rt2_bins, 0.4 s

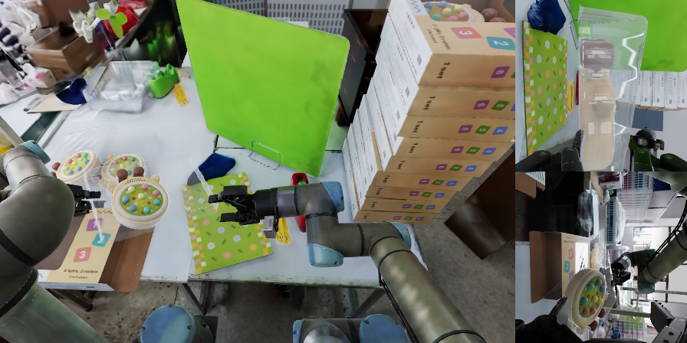R 267 161 341, -1 98 -22, 0 22 98, 88. L 328 532 269, 22 -95 -20, 7 -19 98, 42. Camera -131 14 997, 62 5 -78, 5 -100 -2

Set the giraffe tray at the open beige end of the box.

0 128 128 128 128 128 128 0 119 129 126 116 125 112 239
